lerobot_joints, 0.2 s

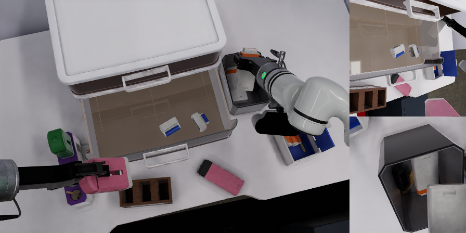R joints 32 92 -129 -84 16 55 -103, 491 -226 159, 64 0 -76, 21 96 17, 44. L joints -23 -66 90 101 -112 -85 -30, 264 140 359, -1 -71 -70, -1 -70 71, 33. Camera 159 27 978, 27 -6 -96, -21 -98 0
{"right_j1.pos": 32.5, "right_j2.pos": 92.3, "right_j3.pos": -128.8, "right_j4.pos": -84.0, "right_j5.pos": 15.8, "right_j6.pos": 55.3, "right_j7.pos": -102.8, "right_grip.pos": 70, "left_j1.pos": -23.4, "left_j2.pos": -66.2, "left_j3.pos": 90.0, "left_j4.pos": 100.8, "left_j5.pos": -112.4, "left_j6.pos": -85.2, "left_j7.pos": -29.9, "left_grip.pos": 53}

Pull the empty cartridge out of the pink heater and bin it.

{"right_j1.pos": 31.8, "right_j2.pos": 94.3, "right_j3.pos": -129.6, "right_j4.pos": -80.6, "right_j5.pos": 14.0, "right_j6.pos": 52.7, "right_j7.pos": -102.4, "right_grip.pos": 0, "left_j1.pos": -23.4, "left_j2.pos": -66.2, "left_j3.pos": 90.0, "left_j4.pos": 100.8, "left_j5.pos": -112.4, "left_j6.pos": -85.2, "left_j7.pos": -29.9, "left_grip.pos": 1}
